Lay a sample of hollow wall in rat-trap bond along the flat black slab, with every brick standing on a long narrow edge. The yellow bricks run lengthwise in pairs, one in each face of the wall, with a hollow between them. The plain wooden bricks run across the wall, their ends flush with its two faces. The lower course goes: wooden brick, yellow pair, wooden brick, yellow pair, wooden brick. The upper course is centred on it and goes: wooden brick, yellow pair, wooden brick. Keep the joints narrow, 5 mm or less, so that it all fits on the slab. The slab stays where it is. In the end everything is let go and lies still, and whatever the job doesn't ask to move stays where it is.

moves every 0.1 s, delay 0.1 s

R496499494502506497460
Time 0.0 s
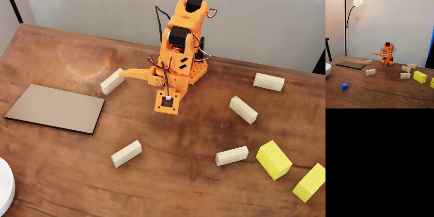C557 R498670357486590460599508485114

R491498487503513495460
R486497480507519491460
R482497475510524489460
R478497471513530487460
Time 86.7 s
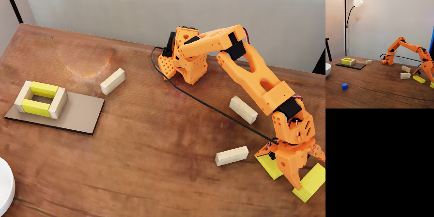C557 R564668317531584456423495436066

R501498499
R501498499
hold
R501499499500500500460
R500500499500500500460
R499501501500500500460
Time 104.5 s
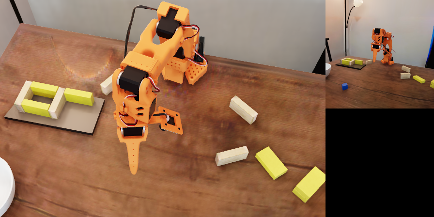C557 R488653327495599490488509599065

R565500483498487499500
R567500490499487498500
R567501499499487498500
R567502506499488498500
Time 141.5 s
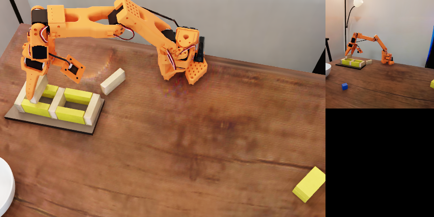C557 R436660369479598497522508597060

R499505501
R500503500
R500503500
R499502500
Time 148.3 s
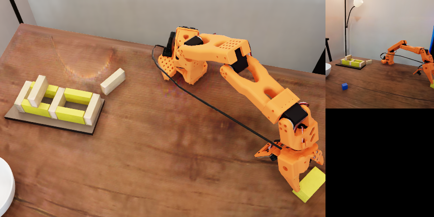C557 R564671317526589463424495435064

hold
hold
R500499499499501499460
R500499499499501499460
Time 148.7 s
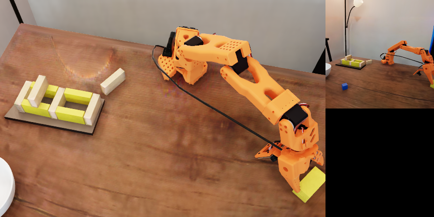C557 R564671317526589463424495435060

R500500500501500500460
R500500500500500500460
R500500499500500500460
hold
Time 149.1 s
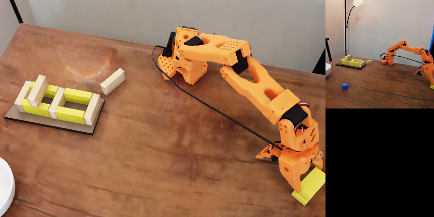C557 R564671317526589463424495435057

hold
R499491501
R498483503
R490483497500507497490
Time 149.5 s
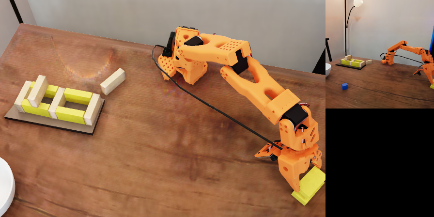C557 R564670318525590464424495435057

R484485490499514494490
R483494491500516494490
R482496490500517494490
R482495491500518493490
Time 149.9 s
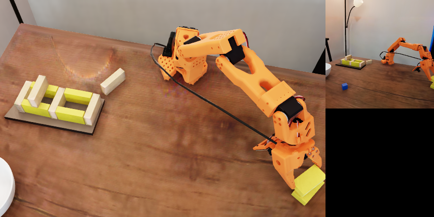C557 R560666316525588461415501447057

R480496490500520491490
R474496489500526489490
R471497489501530487490
R469496490500531486490
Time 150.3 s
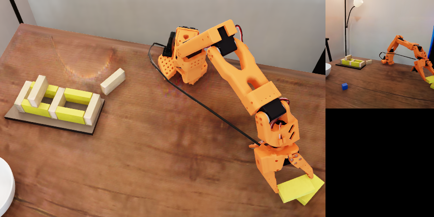C557 R552665313524586454404515478057

R468496491500531485490
R467496492500531485490
R468497493499530485490
R468497494498530484490
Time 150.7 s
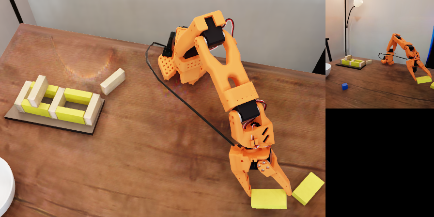C557 R540665309519582446409536522057

R467496495498530484490
R467496498498530483490
R467496499497530483490
R467497500497530483490
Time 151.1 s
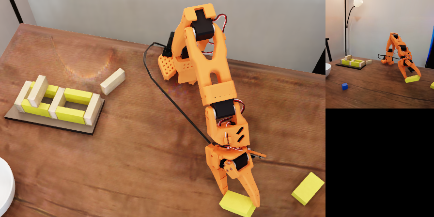C557 R528664308513577438438555556057

R467497501496529483490
R468497503495529483490
R468497504494529482490
R468498506494529482490
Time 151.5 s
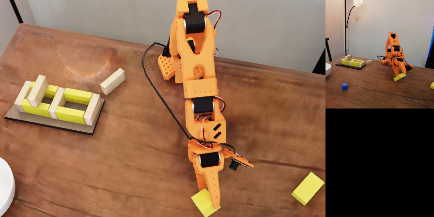C557 R516663308505572431483569571057

R468498507494528482490
R469497508493528482490
R470497509492528481490
R471498511491527482490
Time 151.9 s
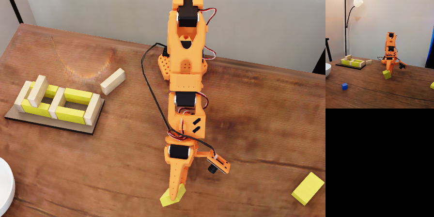C557 R504663311494567426532572562057

R471498512491527482490
R472499513490527481490
R473497513488526482490
R475499516489526482490
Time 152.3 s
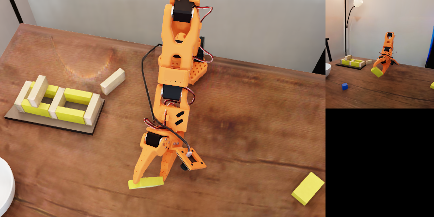C557 R493663316483560422571562533057

R475499516488526481490
R476499517487526482490
R477499518486525482490
R479499518486524483490
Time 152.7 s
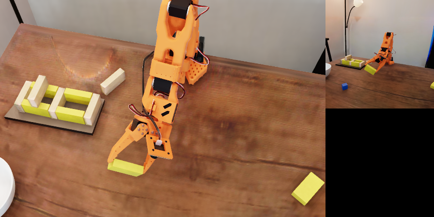C557 R484663322470554421591540493057

R481500518486522485490
R484501515489518488490
R488503512492514490490
R489504510492513491490
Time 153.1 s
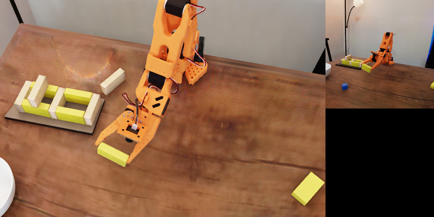C557 R478663328459548422591515462057

R489505510493512492490
R489511507494510493490
R489514503494509494490
R492511502498505496490
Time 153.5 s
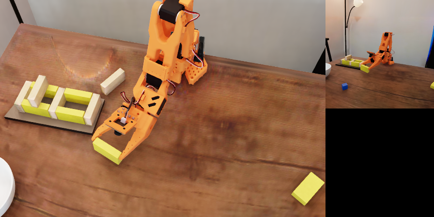C557 R475666331454545424586500448057

R494502501
R496498500
R496499501
R496499501
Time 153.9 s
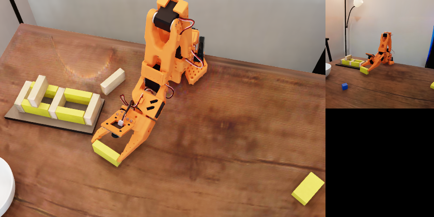C557 R474668331453546424585498447057

R496499501
R497500500
hold
hold
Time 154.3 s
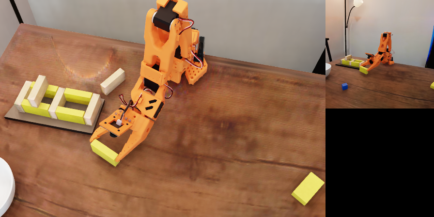C557 R473668331452545425584498446057

hold
R499502499
R498505498
R497505496
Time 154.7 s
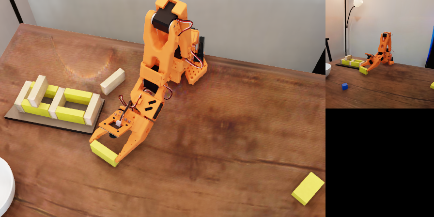C557 R473669330452545425584498445057

R498504497
R499504499
R499505499499500500490
R499503499
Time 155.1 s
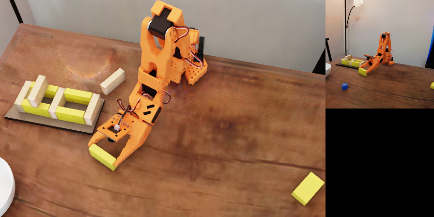C557 R472670329452545425584498445057

hold
hold
hold
R500501501500500499514
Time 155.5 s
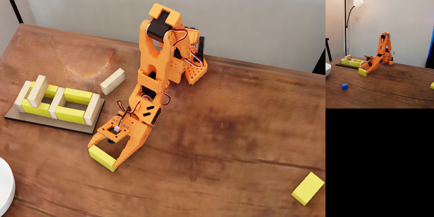C557 R472671329452544424584498445057

R501500500500500500511
R501500500500500500508
hold
hold
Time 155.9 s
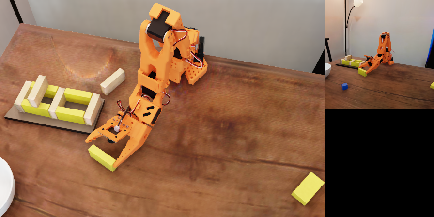C557 R472671329452544424584498445066

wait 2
R505496500500498500500
R510492500500497499500
R511486503503496501500
R510483507506495503500
R507486503509494504500
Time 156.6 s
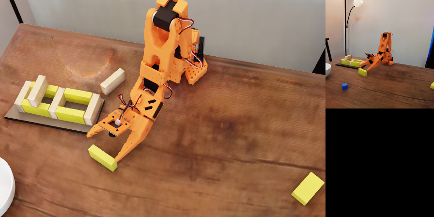C557 R473667331452546425584498445066

R504490499511492505500
R500493498514491506500
R497495499517491507500
R497497498522487507500
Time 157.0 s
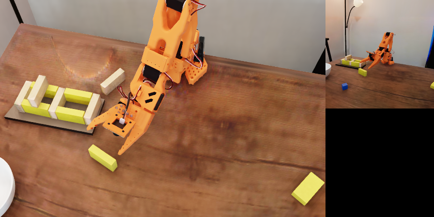C557 R474665333456559432588514455066

R498499497525484506500
R498498495525482505500
R498499496525480504500
R499500497525479503500
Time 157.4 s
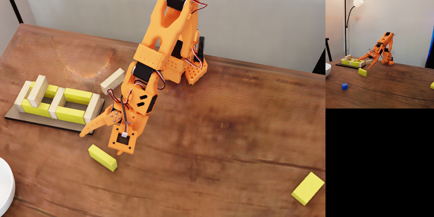C557 R473664331465577446593534487066

R499500497524478501500
R498500497523477500500
R498501498522476498500
R498501497521476497500
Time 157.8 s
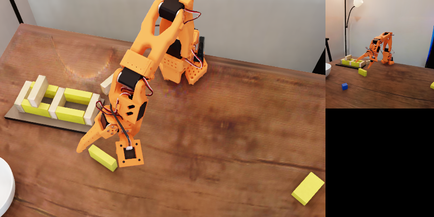C557 R473664330477592467589533531066

R498501497520475495500
R499502498519475494500
R499502498517476493500
R499501499512481493500
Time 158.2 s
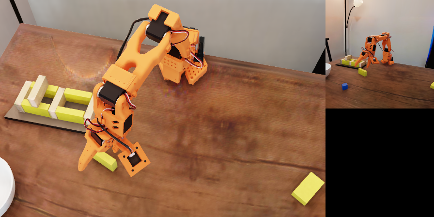C557 R473665329492599490572513569066

R499501499509485494500
R500500500505492497500
hold
hold
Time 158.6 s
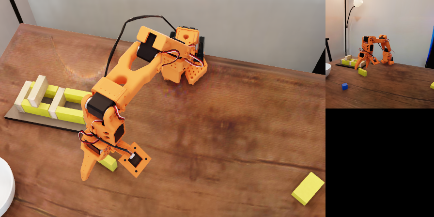C557 R472665329498600500560501580066

hold
R499506500501498499460
R498513499501498499460
R499517500502499499468
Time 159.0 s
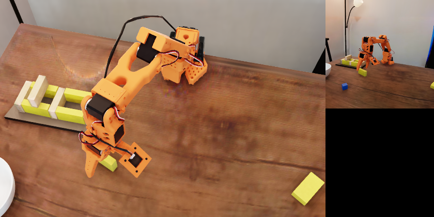C557 R473667329499600501558499581045

R500515500501499499487
R500509501501500499495
R501504501
hold
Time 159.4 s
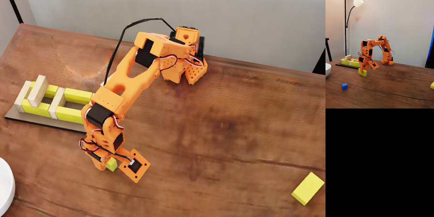C557 R472671328500600502558498581022

hold
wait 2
R500501501500500500478
R500501500500500500478
R500500500500500500487
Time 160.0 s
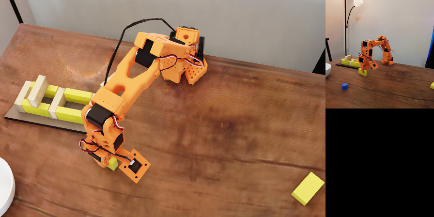C557 R472671329500600502558498581014

R500500500500500500487
R500500500500500500487
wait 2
R500490500499500501490
R500479500497500502490
R494474506496497502490
R487471512496495503490
R475477528497492504490
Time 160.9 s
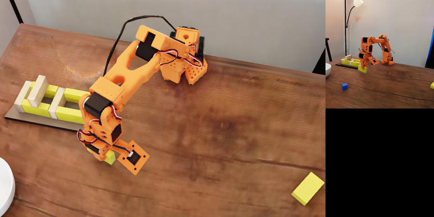C557 R471665331499600500556500583014

R467481540497488505490
R470484551500488504490
R475484553500486503490
R481485551501487504490
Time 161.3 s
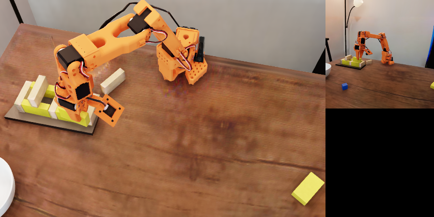C557 R458658348495600498539504592014

R487487548501489504490
R492500531502493499490
R494513516503498494490
R497510505502498495490
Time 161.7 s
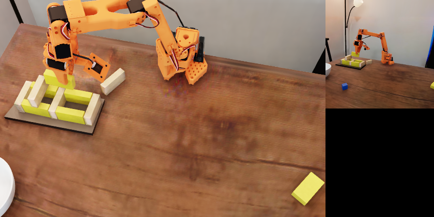C557 R451656364493600499526503597014

R499502502
hold
hold
hold
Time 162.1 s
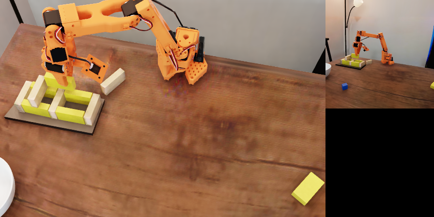C557 R451658365497600500525501597014

R499501500
R497504500
R497506500
R497505500
R498505501500500499490
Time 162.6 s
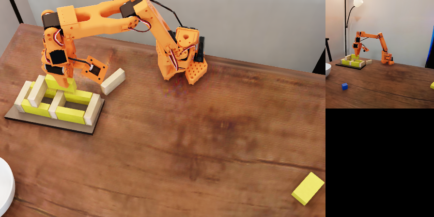C557 R451659365499600500525500597014

R498506501
R498504501
R498501501
hold
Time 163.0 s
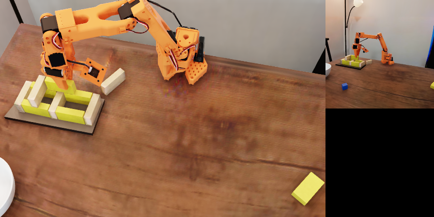C557 R450661366499600501525500597014

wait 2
R500501500500500500540
R500501500500500500540
R499500500500500500540
R500500500500500500526
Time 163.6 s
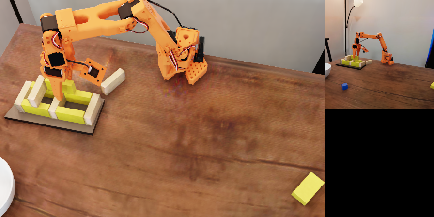C557 R450661366499600501525500597047

R500500500500500500513
R500500500500500500505
hold
hold
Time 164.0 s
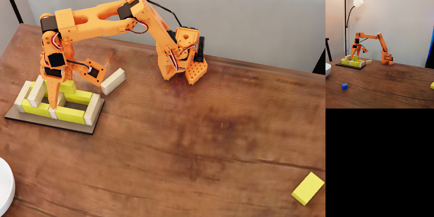C557 R450661366499600501525500597066

hold
R501493501500500501500
R503487503499500502500
R504483494498500507500
R506480484496501512500
R516490472494503511500
R525499460492503509500
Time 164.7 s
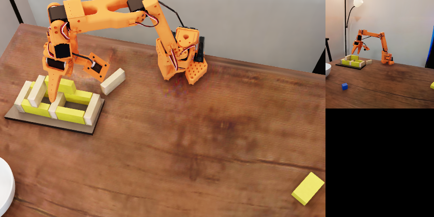C557 R452655363488599497527506596066

R534504454489504507500
R539505451485506507500
R542505450482505504500
R542505451480504501500
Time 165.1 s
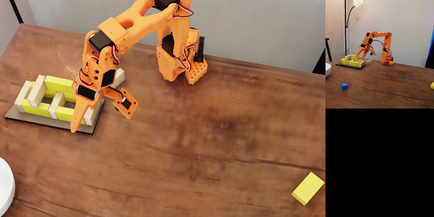C557 R465657345477595480535527590066

R546505454480503497500
R550505457480502494500
R554507464481501490500
R558509471483500486500
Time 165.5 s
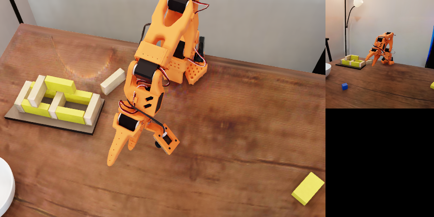C557 R484660326480587454544550575066

R561509477484499483500
R563507482485498481500
R565510491489497479500
R566509495491496477500
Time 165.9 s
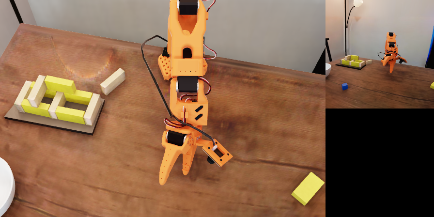C557 R509661317500574433559554560066

R567510499494495475500
R567509502496495474500
R567509506499494475500
R567508508501493476500
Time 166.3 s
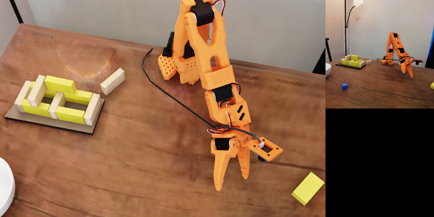C557 R537665317529564429573533560066

R564506510502493477500
R559507513504493479500
R546505513504494484500
R534503512504495489500
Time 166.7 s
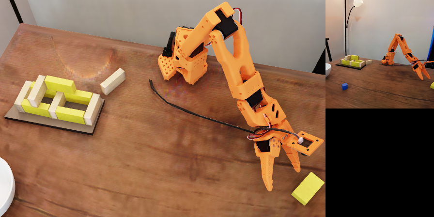C557 R561668321554553434574507566066

R519501507502497494500
R509499504500498497500
R504500503
R504500503
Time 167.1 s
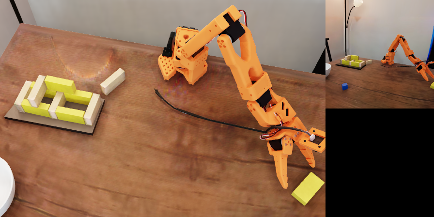C557 R566668322559550437573501568066

R504501503
R504500503
R504500503
R502499501
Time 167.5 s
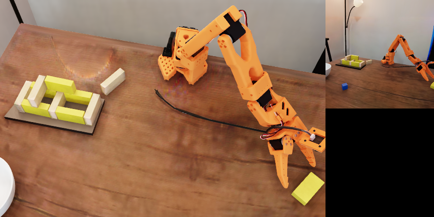C557 R567669323559550437573500569066

hold
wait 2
R503504498
R504509495
R500511493500501501500
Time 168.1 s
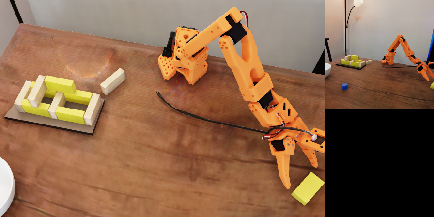C557 R568669322560550437572500569066

R497509491499502502500
R498509491
R499509493
R498505496
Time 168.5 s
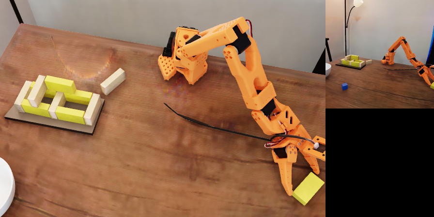C557 R570673321560550437572500569066

R497501497
R498500497
R498500497
R497500498
